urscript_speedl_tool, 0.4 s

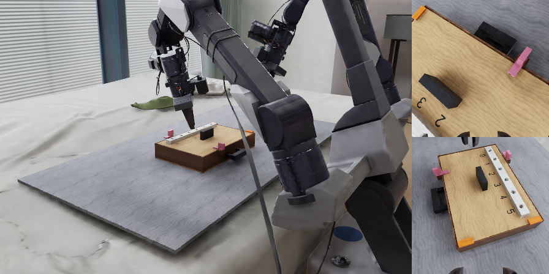R 159 257 1205, -41 87 -28, -56 1 83, 31. L -36 310 1035, 27 95 13, 1 13 -99, 21. Camera 436, 0 32 95, 100 0 0

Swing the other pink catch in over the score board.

speedl(in_tool([0.000, 0.000, 0.000, 0.00, 0.00, 0.00]), a=5) # right
rq_move(170) # right
speedl(in_tool([-0.063, -0.030, -0.018, 0.21, 0.20, -0.63]), a=5) # left
rq_move(196) # left
